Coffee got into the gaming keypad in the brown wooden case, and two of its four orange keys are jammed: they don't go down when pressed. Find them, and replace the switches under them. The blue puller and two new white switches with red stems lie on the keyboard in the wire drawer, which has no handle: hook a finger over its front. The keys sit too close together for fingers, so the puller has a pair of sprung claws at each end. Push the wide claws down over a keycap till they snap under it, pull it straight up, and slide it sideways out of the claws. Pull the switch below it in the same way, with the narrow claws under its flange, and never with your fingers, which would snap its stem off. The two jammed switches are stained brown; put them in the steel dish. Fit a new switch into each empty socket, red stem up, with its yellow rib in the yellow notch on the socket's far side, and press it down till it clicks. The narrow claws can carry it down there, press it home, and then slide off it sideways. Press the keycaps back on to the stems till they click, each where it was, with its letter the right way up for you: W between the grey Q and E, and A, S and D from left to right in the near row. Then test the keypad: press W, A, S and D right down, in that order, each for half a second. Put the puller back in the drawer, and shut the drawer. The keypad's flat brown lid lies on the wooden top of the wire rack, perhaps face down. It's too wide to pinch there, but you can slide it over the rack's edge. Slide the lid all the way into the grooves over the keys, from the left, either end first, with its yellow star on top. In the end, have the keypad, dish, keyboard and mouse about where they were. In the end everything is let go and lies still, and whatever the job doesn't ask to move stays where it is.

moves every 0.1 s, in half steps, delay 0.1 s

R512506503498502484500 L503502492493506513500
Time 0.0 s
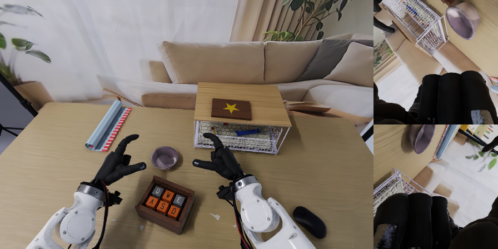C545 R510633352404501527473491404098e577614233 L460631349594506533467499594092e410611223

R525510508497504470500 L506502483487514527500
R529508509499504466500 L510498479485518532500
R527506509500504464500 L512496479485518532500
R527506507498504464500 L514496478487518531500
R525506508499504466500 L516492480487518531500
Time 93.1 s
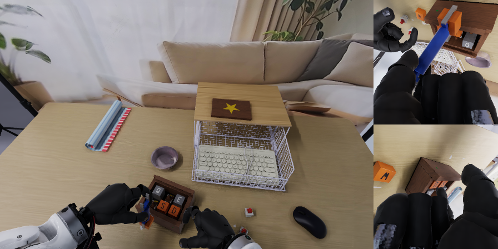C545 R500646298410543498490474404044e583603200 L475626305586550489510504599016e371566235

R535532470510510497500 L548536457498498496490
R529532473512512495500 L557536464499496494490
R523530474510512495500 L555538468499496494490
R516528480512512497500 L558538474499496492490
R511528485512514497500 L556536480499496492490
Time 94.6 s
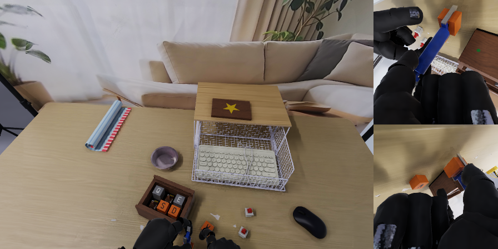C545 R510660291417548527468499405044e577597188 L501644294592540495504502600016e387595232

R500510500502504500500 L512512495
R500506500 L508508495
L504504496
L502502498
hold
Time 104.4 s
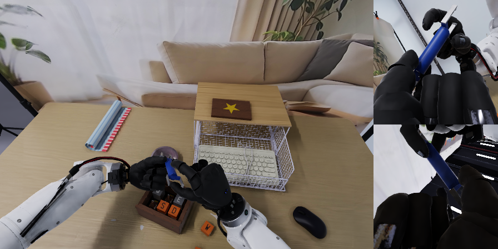C545 R492603319400499508495588453039e575614232 L487610332560421514580559491016e399598259

R492502501
R488502501
R484502502
R488502501
R494502501500500500463
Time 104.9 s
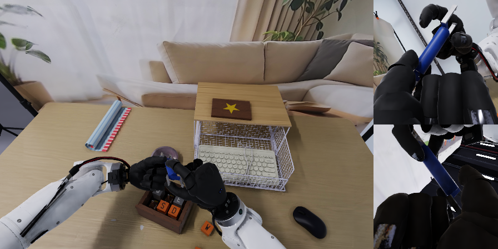C545 R489603319400499508495588453039e573615232 L487610332560421514580559491016e399598259

R498504502500500500463
R502502504500502502488
R504500504500502502488
R504500504500502500488
R504500504
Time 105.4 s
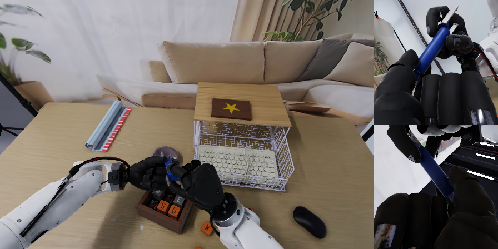C545 R488604319400499508495588453015e572615233 L487611332560421514580559491016e399598259

R504500504
R504500504
R504500504
R504502502
R502502502
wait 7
L500498498500500500525
L500498498500500500525
L500498500500500500517
R498502496 L498502504
R498500496 L498502504
R498500496
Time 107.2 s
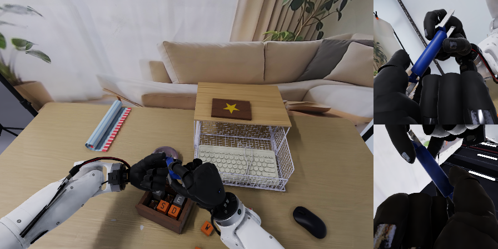C545 R489604320400499510495588453015e572615233 L487610332560421514580559491035e399598258

R498500496
L488512499
L478526496
L473538495
L473540495
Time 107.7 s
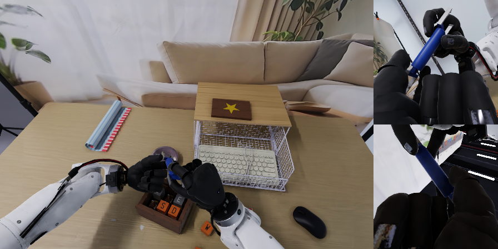C545 R489604320400499509495588453015e572615232 L484613332559421513580559491035e399598258

R497510508490502499490 L477540492505500510500
R496520517480506498490 L481540490512498517500
R498518516480506500490 L481532490520496522524
R499514514484506500490 L485530487525496526524
R499512514484504500490 L488526483525498528511
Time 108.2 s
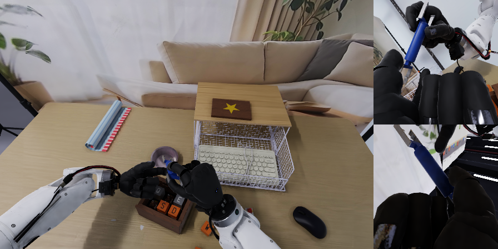C545 R488608322401502511495582443015e572615230 L479623330569428506572569500052e396596257

R501510514484504500490 L488526483525498528500
R501510514484506500490 L486524481525498528500
R499512514482506498490 L486524481525498530500
R499512514482504498490 L486522481525500530500
R501512514482504498490 L486520479525500528500
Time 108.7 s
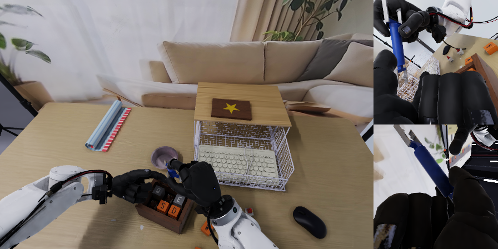C545 R487612326401507514495571430015e571616227 L475630326587452493549585522058e387590252

R499512512482506498490 L486520477525500528500
R497512510480506498490 L485520475523500528500
R497512510480506498490 L485518475523500528500
R497512512480504498490 L487516475523502528500
R497514510480504498490 L487514475525502530500
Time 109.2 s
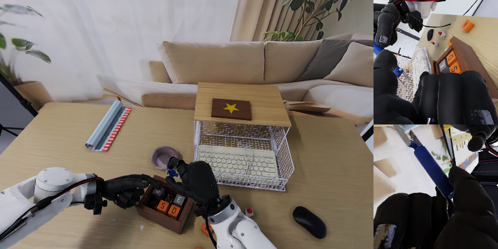C545 R487616328402512516494558419015e570616224 L471635322596476486527588539058e381584247

R497512510480506498490 L487514475525502530500
R495512509478506496490 L487514473523502528500e481476474
R493512509478504496490 L489514473523502528500e483478474
R493510507478504498490 L489510475523502528500
R493510507478506496490 L489508475523504528500
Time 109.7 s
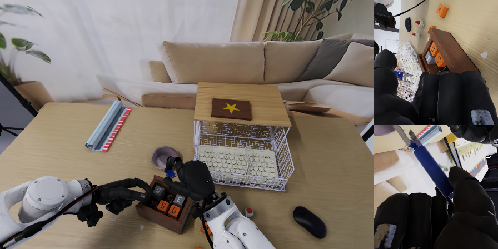C545 R485620330403519516493541409015e568616221 L467639317598507484504581559058e376577241

R493510507478506496490 L489510475523504528500
R493510507478506496490 L491512475523504528500
R493510507476504496490 L494512477523504528500
R490508505476504496490 L494512477523504528500
R493506507478506496490 L496512478525504528500
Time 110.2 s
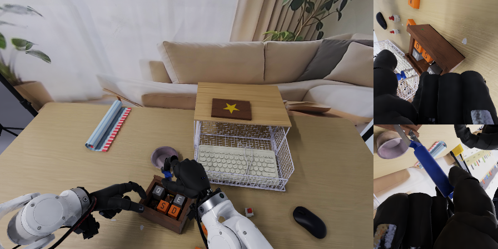C545 R483624331405528515491521403015e565616220 L463642314592536486486563576058e373572238

R491504507478506496490 L498512478523504526500
R492500505486502499490 L500508482512504515500
R494500505492502501490 L501508488505502508500
R496508504492502499490 L497512492507502509500
R494510505492502499490 L499514490509502509500
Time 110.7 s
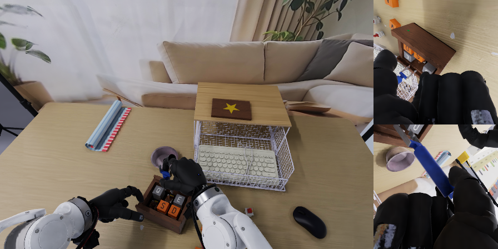C545 R482627332406532513488506401015e562617221 L462644311584553491479548585058e372570237

R494512505492502499490 L501514490509502509500
R496512502492502499490 L501514490507502507500
R498506502 L503508492
L503504494
hold
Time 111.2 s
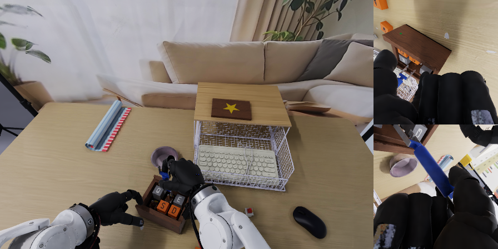C545 R481629332407534513487501401015e560617222 L462647310581558493477542588058e373571236

hold
hold
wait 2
R500510500498496500490 L500508500
R500520502496494500490 L500516498
R504536504 L498520496
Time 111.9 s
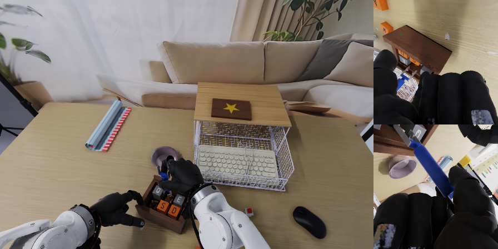C545 R480630332406534511489500401015e560617222 L462648309581558493477542588058e373572236

R504546502 L496518496
R504542500 L496512498
R502532500 L498506500
R500524500 L498506500
R500524500 L496506498
